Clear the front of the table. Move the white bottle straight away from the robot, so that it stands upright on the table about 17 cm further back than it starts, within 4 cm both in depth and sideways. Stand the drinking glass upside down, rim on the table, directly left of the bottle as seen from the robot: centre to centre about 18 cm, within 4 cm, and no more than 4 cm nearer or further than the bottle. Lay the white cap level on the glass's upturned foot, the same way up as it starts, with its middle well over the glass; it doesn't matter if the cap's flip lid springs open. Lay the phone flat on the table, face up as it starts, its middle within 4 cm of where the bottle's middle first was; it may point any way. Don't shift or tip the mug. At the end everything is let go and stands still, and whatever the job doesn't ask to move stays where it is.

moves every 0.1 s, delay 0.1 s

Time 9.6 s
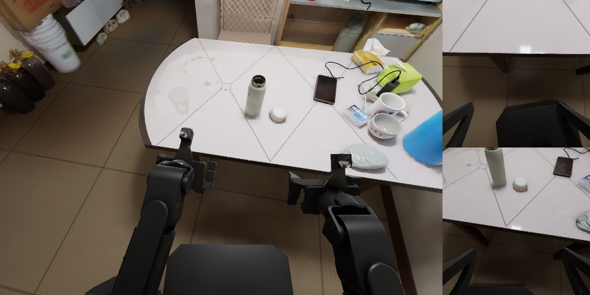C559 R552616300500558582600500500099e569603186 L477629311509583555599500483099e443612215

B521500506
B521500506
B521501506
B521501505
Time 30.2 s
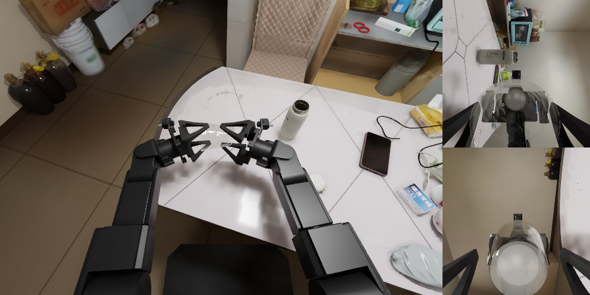C559 R499613331409501541501600499095e566604237 L491613332591500542500400501083e445604234

R496499500500500500460e503499502
R497499499500500500460e504499501
R497498498500499501477
R498498498501500501477
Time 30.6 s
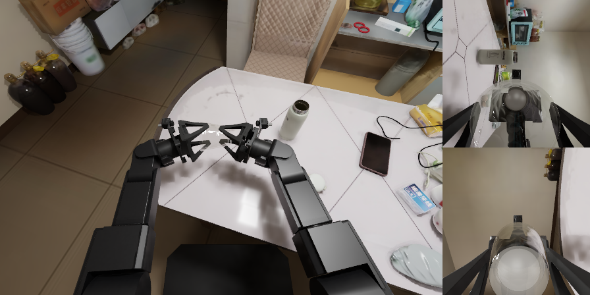C559 R499613332409501542501600500064e566604238 L491613332591500542500400501083e445604234

R498498498500500501477
R498499498
R498499499
R498499499
hold
L500500500500500500518
L501500500500500500518
L500500500500500500516
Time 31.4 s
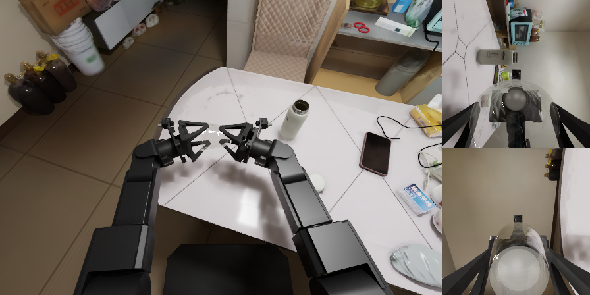C559 R498613332409501542501600499064e566604238 L491613332591500542500400501090e445604234

hold
R502499501
R502499501
hold
L494501497500498500500
L488501494500496500500
R501500503501499497490 L476501488500493500500
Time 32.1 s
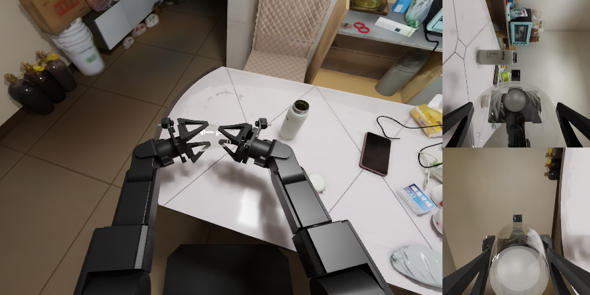C559 R498613331409501542501600499064e566604238 L491613332591500542500400500098e445604234

R503502505501499494490 L467501484499491500500
R505503508502499491490 L460502483499490501500
R506500512503498490490e517495517 L459500483500490501500
R506498512503498491490e517494518 L466499486501491501500
